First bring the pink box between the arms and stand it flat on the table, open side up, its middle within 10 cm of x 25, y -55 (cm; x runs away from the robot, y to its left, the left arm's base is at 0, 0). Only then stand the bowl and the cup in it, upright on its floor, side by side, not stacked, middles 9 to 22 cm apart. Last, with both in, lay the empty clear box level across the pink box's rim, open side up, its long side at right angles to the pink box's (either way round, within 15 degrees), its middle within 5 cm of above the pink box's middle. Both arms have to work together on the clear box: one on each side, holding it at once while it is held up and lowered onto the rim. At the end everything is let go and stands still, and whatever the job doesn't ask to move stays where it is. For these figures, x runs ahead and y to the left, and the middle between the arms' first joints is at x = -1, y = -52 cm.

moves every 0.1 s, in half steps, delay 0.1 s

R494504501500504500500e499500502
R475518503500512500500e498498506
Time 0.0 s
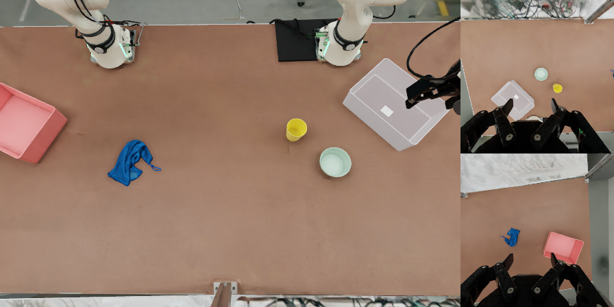C572 R327643324497600497401497513089e349603438 L605650329498600503400498503089e613602443

R448538507499526502500e494496513
R413564515497542503500e491494524
R382590528497558503500e487492536
R359612550496572505500e487490548
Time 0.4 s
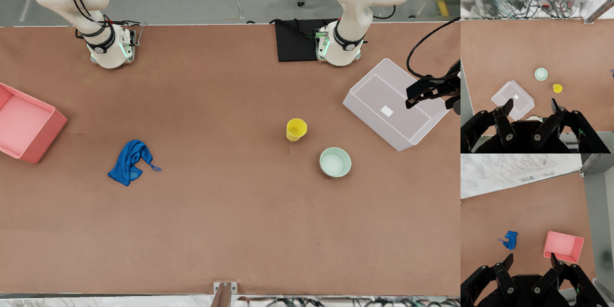C572 R320649324496600498403497525089e348603438 L605650329498600503400498503089e613602443

R346630576495582503500e487486564
R346644604493590505500e490484579
R353656633492596504500e495484591
R368666656490598502500e499484600
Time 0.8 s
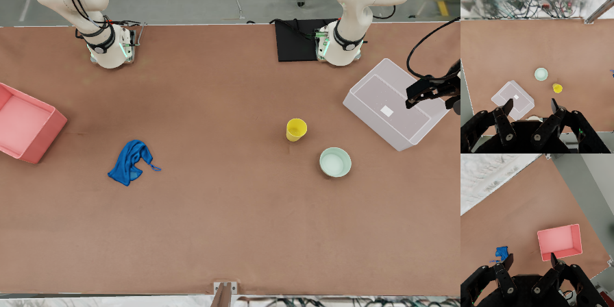C572 R294669331493600499422495562089e345602442 L605650329498600503400498503089e613602443

R389672675489600501500e504486603
R414674688490600500500e510488606
R445672695488600498500e514490604
R475664693487596497500e519494603
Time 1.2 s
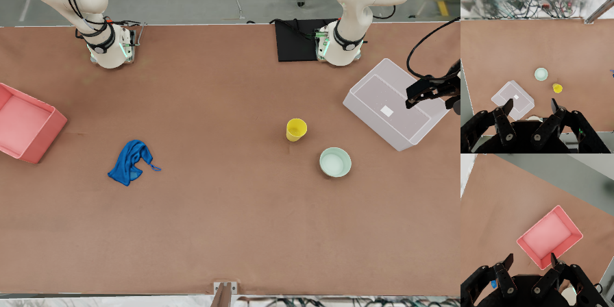C572 R272701358493600501470497595089e343601452 L605650329498600503400498503089e613602443

R503652683485592496500e523496601
R528636669485584496500e526498598
R547618649484576495500e528500592
R557596626484566495500e530502586
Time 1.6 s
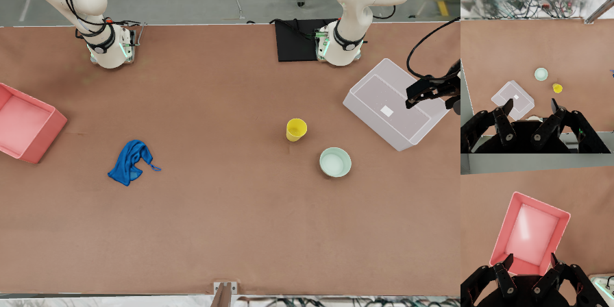C572 R270726384496600499515501599089e344600461 L605650329498600503400498503089e613602443

R560574600485556496500e529504578
R553550574487544497500e530504568
R542524547490530500500e526504557
R528504523492518501500e522504546
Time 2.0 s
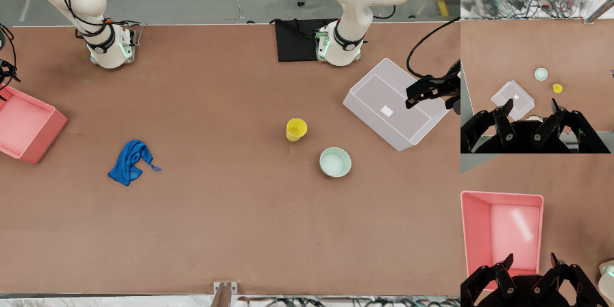C572 R276737397498600496537504593089e345600466 L605650329498600503400498503089e613602443

R515490510493510502500
R509484502493506502500
R506484502495504503500
R506484502495504503500
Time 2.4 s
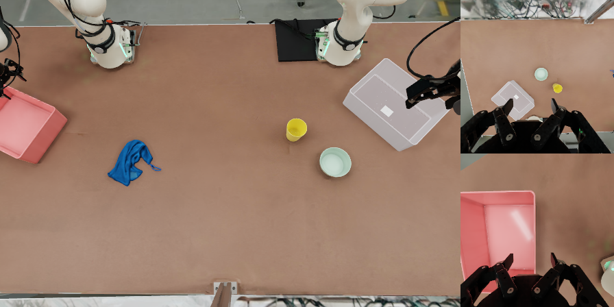C572 R278739398498600495541505591089e346600468 L605650329498600503400498503089e613602443

R506486502495504503500
R507486503496502502500
R506490505
R503494503
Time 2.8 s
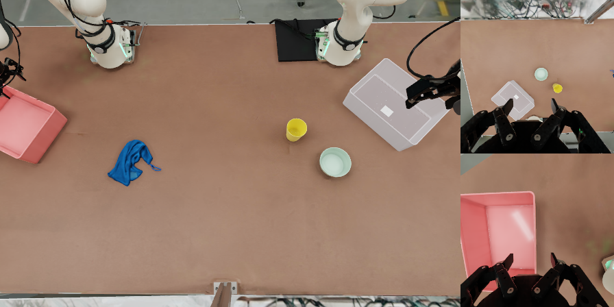C572 R279737398497600494542507590089e347600470 L605650329498600503400498503089e613602443

hold
hold
hold
R497504500
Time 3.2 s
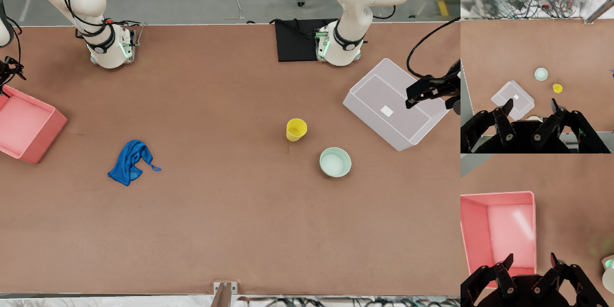C572 R279737399497600493542508590089e348601472 L605650329498600503400498503089e613602443

R497504500
R497504500
R497504500
R497504500
R497504500
R497504500
R493532502500498500482
R491562505500498500482
R489562504500498500482
R493582499500496500474
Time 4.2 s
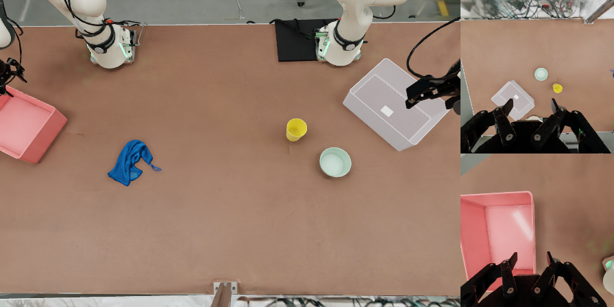C572 R279740400497600493543508590073e347600470 L605650329498600503400498503089e613602443

R495590491498496499477
R496590486498496499477
R495582491500496500491
R492568494
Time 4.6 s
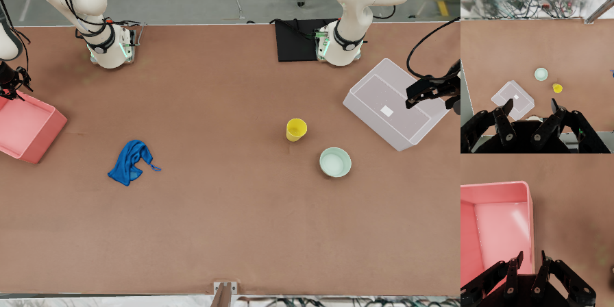C572 R279751400498600493543507590048e341601459 L605650329498600503400498503089e613602443

R488548496
R485532493
R485516493497496503460
R487508494497496503460
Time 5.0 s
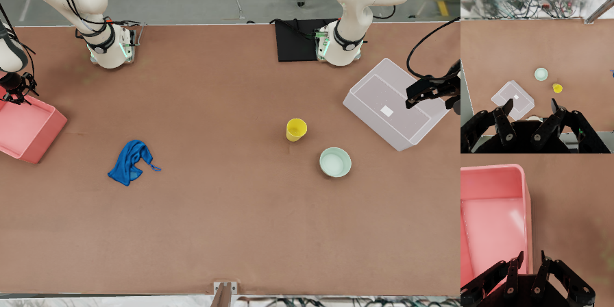C572 R279758400498600495543506590046e337602448 L605650329498600503400498503089e613602443

R489502494497498503460
R491502495496498502470
R493502497496498502486
R494504498496498502494
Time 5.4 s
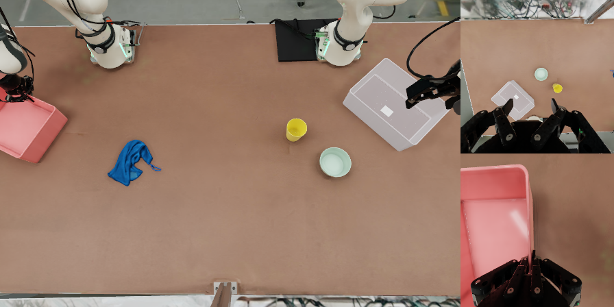C572 R278759399498600494543506590006e337602447 L605650329498600503400498503089e613602443

R494504498497498503495
R494504498499498504495
R496502499
R497502500
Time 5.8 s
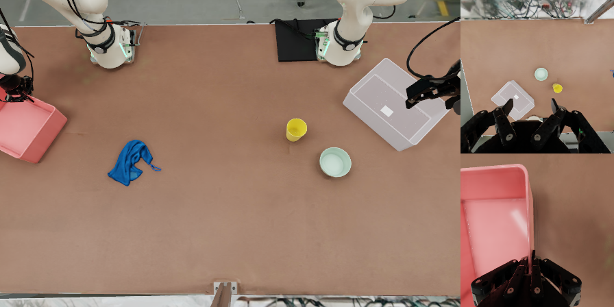C572 R278759399497600493542508590005e337602446 L605650329498600503400498503089e613602443

hold
hold
R500488500
R501476498
R518452491500494500495
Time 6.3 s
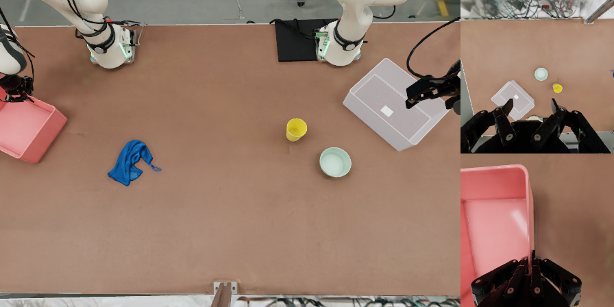C572 R278759399497600494541507591005e337602447 L605650329498600503400498503089e613602443

R535430482498494499495
R553410476497492497495
R573406467493488497495
R584408463491486498495
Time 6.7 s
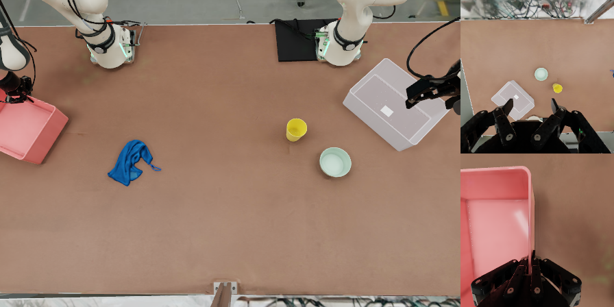C572 R281755396497600496536505593005e339601451 L605650329498600503400498503089e613602443

R590420465493484499495
R595434469494482501495
R595444469496480502495
R594452470496480502495
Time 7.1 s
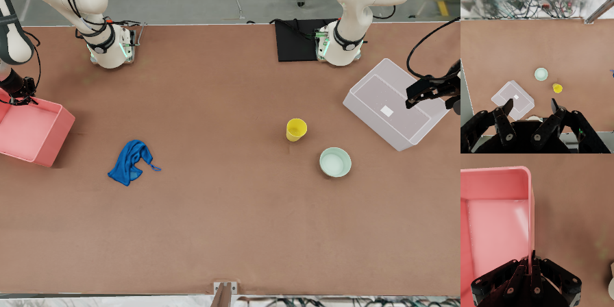C572 R293747389499600494525506597005e343600461 L605650329498600503400498503089e613602443

R593456468497478500495
R595460466497476500495
R592460466496476502495
R596464467496474502495
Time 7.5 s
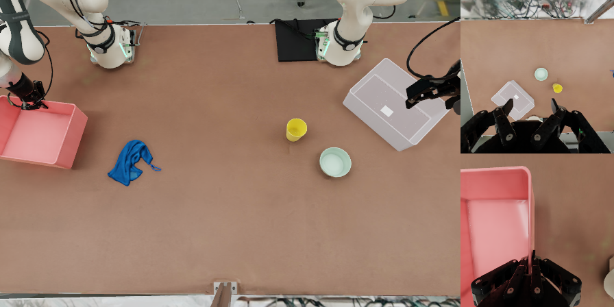C572 R308745382500600494509506599005e346600464 L605650329498600503400498503089e613602443

R598464471497474500495
R598466474497474500495
R600466475496472499495
R600466478496470499495
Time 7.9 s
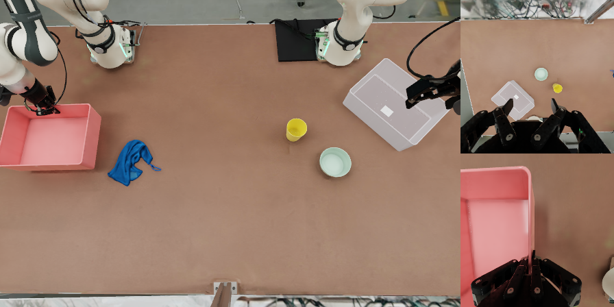C572 R321745377500600494493506600005e347600464 L605650329498600503400498503089e613602443

R598466481496470499495
R598466484496468499495
R598466487497466497495
R597466488497466497495
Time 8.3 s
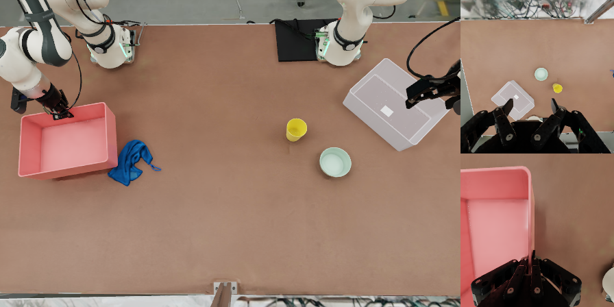C572 R334745373501600494478506597005e347600463 L605650329498600503400498503089e613602443

R597466491497464497495 L500508500
R596466490496464499495 L500518500
R594466489496464499495 L500524500
R593466490496464499495 L501550498
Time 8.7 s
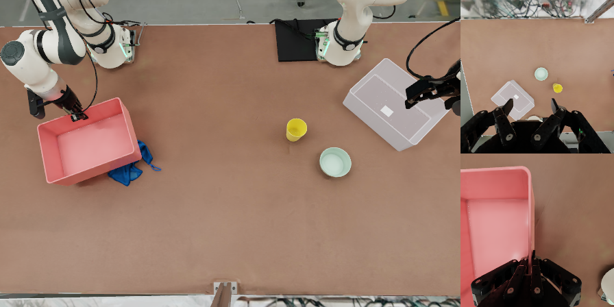C572 R349744371503600494460506592005e348600462 L605651329498600503400498503089e613602443

R593466490497464497495 L501570498497500503500
R593468490498464499495 L503588500499498504494
R594470492498464499495 L503596505498498506494
R595474494500462500495 L504598508497498507489
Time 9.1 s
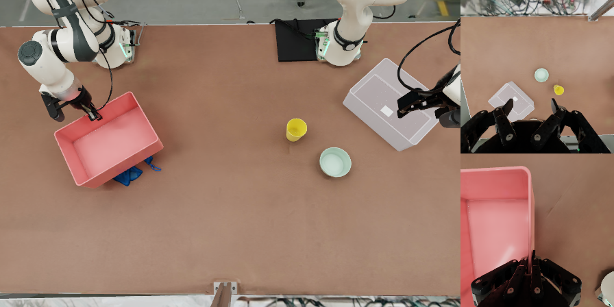C572 R364743370505600494443508582005e348600462 L606661327498600503400498502086e613602443

R595476494500462500495 L501596511497498507494
R592480495502464501495 L501592514497500510494
R593482496502464501495 L502588517497500510493
R593484496502464501495 L502586517497500510494
